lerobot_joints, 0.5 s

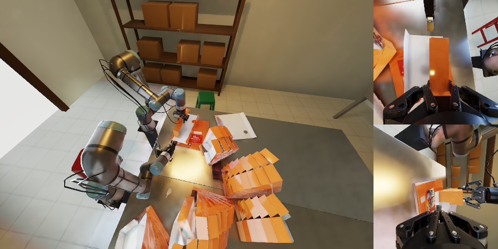R joints 101 -64 142 -204 -32 41, 352 126 118, 15 89 -42, 7 42 91, 0. L joints 69 -109 130 -111 -90 -101, 354 319 168, 0 0 -100, -99 16 0, 51. Camera 543 -343 1016, -13 59 -79, 98 21 0
{"right_j1.pos": 100.8, "right_j2.pos": -64.2, "right_j3.pos": 142.3, "right_j4.pos": -204.3, "right_j5.pos": -31.9, "right_j6.pos": 40.8, "right_grip.pos": 1, "left_j1.pos": 69.2, "left_j2.pos": -108.7, "left_j3.pos": 129.9, "left_j4.pos": -111.1, "left_j5.pos": -90.0, "left_j6.pos": -101.4, "left_grip.pos": 58}

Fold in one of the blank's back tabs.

{"right_j1.pos": 102.2, "right_j2.pos": -60.5, "right_j3.pos": 140.9, "right_j4.pos": -208.3, "right_j5.pos": -32.7, "right_j6.pos": 42.8, "right_grip.pos": 0, "left_j1.pos": 67.6, "left_j2.pos": -109.9, "left_j3.pos": 128.5, "left_j4.pos": -108.5, "left_j5.pos": -90.0, "left_j6.pos": -103.0, "left_grip.pos": 12}
